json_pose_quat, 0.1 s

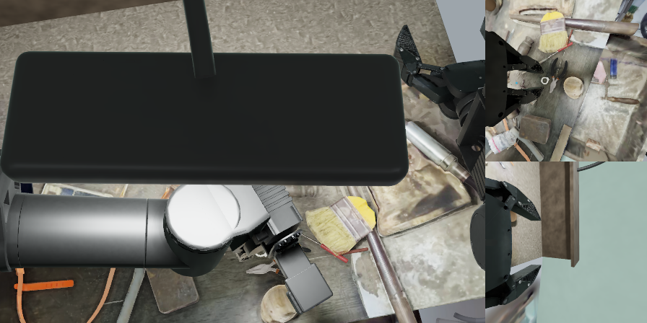R 582 -231 226, 95 12 -27, 13 -99 1, 108. L 303 17 33, 0 0 -100, -51 86 0, 39. Camera 135 42 894, 33 0 -94, 1 -100 0
{"right": {"position": [0.582, -0.231, 0.226], "rotation": [0.035, -0.795, -0.056, -0.603], "gripper": 0.108}, "left": {"position": [0.303, 0.017, 0.033], "rotation": [0.001, -0.264, 0.965, 0.002], "gripper": 0.039}}

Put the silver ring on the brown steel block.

{"left": {"position": [0.301, 0.016, 0.032], "rotation": [-0.001, -0.262, 0.965, 0.001], "gripper": 0.038}}
